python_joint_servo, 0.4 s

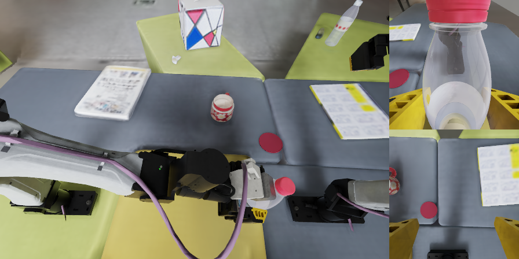R joints -12 78 98 -84 -6 -11, 277 -444 318, 45 1 -89, 1 -100 0, 94. L joints -88 110 71 17 4 1, 6 -157 179, -4 -92 -39, -100 4 0, 65. Camera -79 -18 573, 54 2 -84, 3 -100 -1
right.servo_j([-0.213, 1.365, 1.713, -1.462, -0.101, -0.199])
right.gripper.move(0.094)
left.servo_j([-1.543, 1.921, 1.232, 0.290, 0.063, 0.025])
left.gripper.move(0.065)

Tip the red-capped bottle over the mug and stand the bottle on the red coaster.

left.servo_j([-1.482, 1.868, 1.122, 0.621, 0.121, 0.015])
left.gripper.move(0.024)
